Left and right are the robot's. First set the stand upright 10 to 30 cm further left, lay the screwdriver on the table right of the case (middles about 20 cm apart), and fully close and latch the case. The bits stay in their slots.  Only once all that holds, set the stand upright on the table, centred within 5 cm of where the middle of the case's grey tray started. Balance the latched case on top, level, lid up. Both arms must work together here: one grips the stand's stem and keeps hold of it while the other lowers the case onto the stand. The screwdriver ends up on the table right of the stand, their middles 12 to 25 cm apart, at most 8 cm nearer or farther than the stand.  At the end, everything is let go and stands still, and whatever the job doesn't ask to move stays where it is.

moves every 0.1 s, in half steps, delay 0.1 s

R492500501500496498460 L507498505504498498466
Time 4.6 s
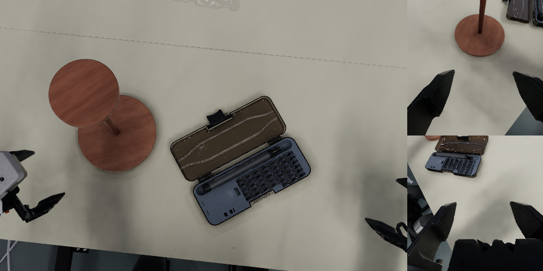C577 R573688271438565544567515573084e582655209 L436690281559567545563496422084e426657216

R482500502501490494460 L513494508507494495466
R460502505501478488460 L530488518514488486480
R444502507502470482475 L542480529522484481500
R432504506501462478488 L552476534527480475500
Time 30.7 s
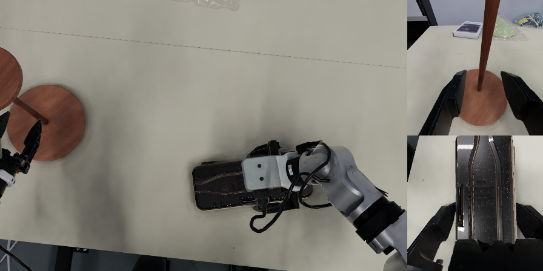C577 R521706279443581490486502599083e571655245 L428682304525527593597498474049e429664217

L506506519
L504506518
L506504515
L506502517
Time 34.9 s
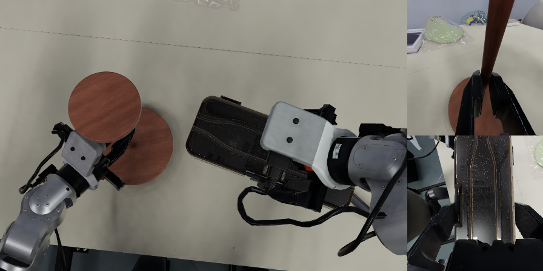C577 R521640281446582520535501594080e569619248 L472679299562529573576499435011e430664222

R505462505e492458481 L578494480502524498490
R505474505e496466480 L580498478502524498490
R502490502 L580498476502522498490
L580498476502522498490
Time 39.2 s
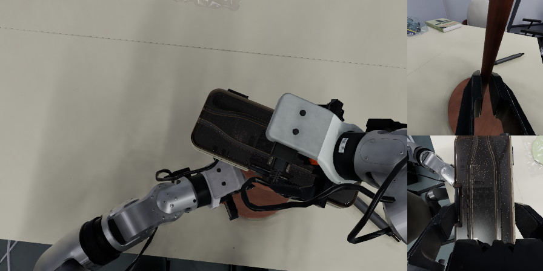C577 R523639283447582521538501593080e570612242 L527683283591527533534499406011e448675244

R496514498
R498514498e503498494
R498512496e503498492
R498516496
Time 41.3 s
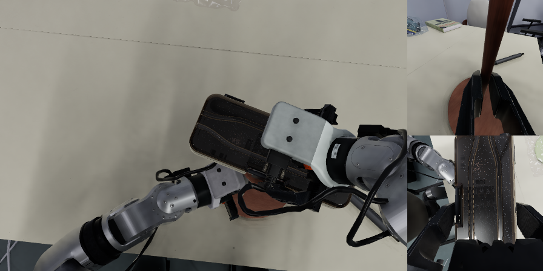C577 R522643282447582521536500593083e571612241 L527683283591527533534499406011e448675244

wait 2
R502494500
R506490499
R512480497
R518474496
R524468495 L500500500500500500540
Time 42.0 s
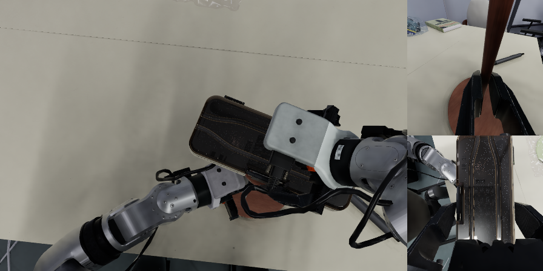C577 R523641281446582520536501593083e571612240 L527683283591527533534499406011e448675244

R526466497 L500500498500500500540
R532458494 L500490504502498498530
R537452493 L501484506503498496510
R534460494 L492486503
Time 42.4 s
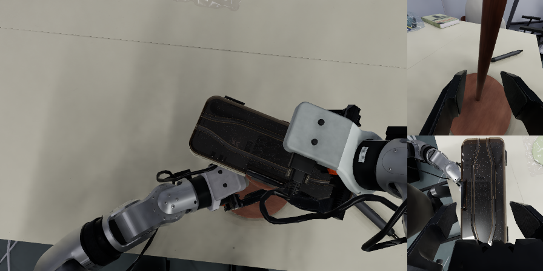C577 R527634279446582520536501593083e572610237 L527685282590529531533498406049e448675243

R526474499 L484488498
R514490500 L465492490
R508496503 L450494484
R504498502 L464490486
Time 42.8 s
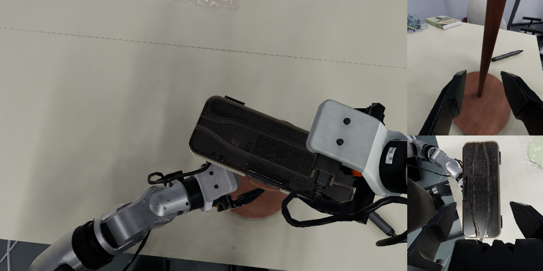C577 R530630279446582520536501593083e572608235 L522684281590529532534499406049e445675241

R504498503 L470486487
R502498504 L470490487
R502498504 L464494488
L475492491
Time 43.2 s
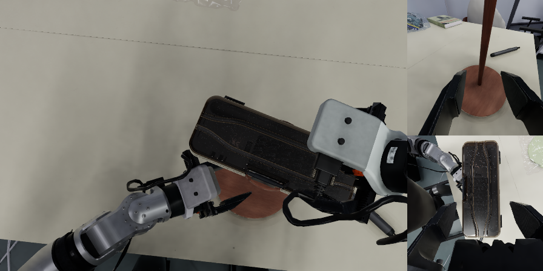C577 R531630279446582520537501593083e572608235 L516683279590528532534498406049e439672237

L479492494
L481494494
L481496494
Re499492490 L483496494
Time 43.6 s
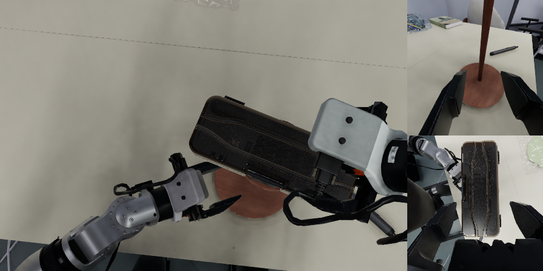C577 R531630279446582521537501593083e572608235 L512682278591527533534499406049e436671234

Re499492490 L485498496
L485498496
R500506500 L485498496
L490498497
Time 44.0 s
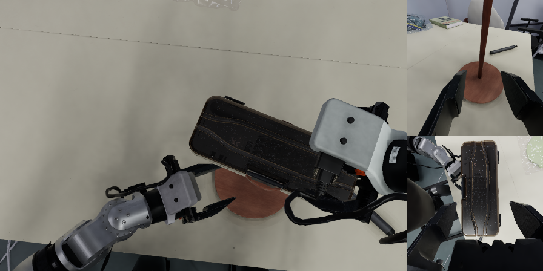C577 R531630279446582521537501593083e572607234 L510682277591527533534499406049e435669232

L494500499
hold
L496502498
L496502500
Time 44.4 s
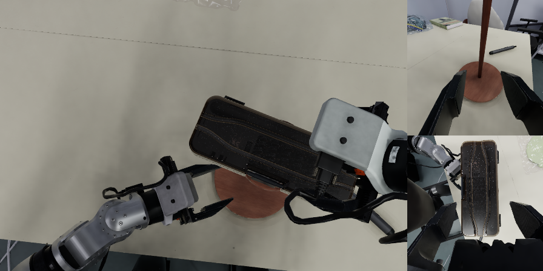C577 R531630279446582521537500593083e572607234 L510681277591526532534499406049e434669231

L496504500
L498502498
hold
hold
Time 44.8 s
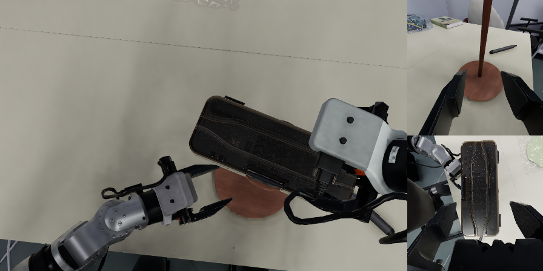C577 R531630279446582521537500593083e572607234 L509682277591527533534499406049e434669231

hold
hold
hold
hold
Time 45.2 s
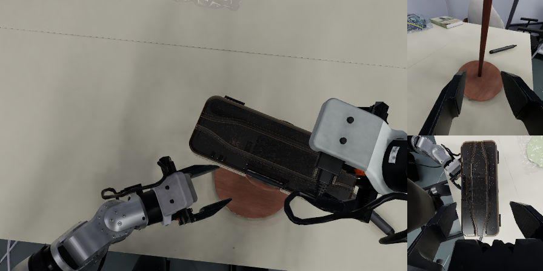C577 R531630279446582521537500593083e572607234 L509682277591527533534499406049e434669231

hold
hold
hold
hold
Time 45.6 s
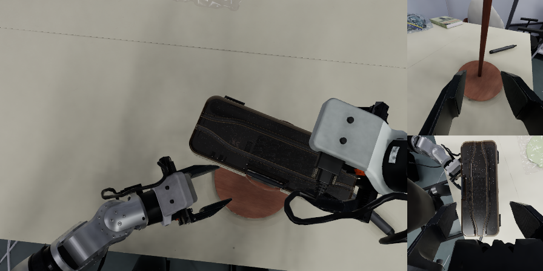C577 R531630279446582521537500593083e572607234 L509682277591527532534499406049e434669231

hold
hold
hold
hold
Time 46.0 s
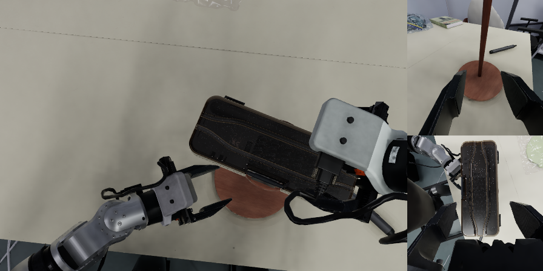C577 R531630279446582521537500593083e572607234 L509682277591527532534499406049e434669231

done
